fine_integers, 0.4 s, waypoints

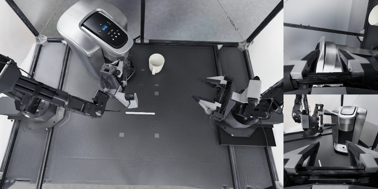R 17 -193 318, 34 94 0, 94 -34 0, 58. L 125 68 283, 94 -35 -7, -12 -14 -98, 41. Camera -216 -1 866, 35 0 -94, 3 -100 2
1701,-19315,31754,-14575,-10328,-14591,5828,12489,6837,28289,-12189,14610,-15441,4061

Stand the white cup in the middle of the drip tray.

1691,-19316,31762,-14572,-10335,-14583,5880,12582,3528,22957,-17187,11827,-17205,4184
